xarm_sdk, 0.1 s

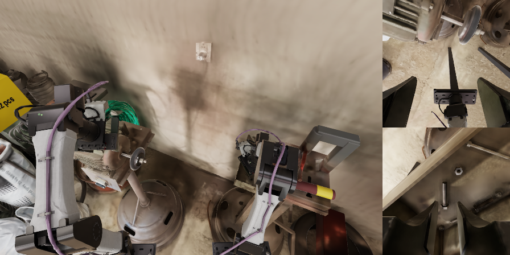R 351 -325 958, 28 9 -96, 45 -89 5, 26. L 269 256 1309, 47 -1 -88, 0 -100 1, 87. Camera -92 -43 1823, 65 1 -76, -1 -100 -2
right.set_servo_cartesian([350.8, -324.6, 958.1, 177.3, -16.8, 27.8])
right.set_gripper_position(258)
left.set_servo_cartesian([269.5, 256.2, 1308.8, 179.5, -28.0, 0.3])
left.set_gripper_position(850)

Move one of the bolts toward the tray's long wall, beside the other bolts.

right.set_servo_cartesian([347.1, -322.8, 950.0, 178.8, -17.0, 28.1])
right.set_gripper_position(254)
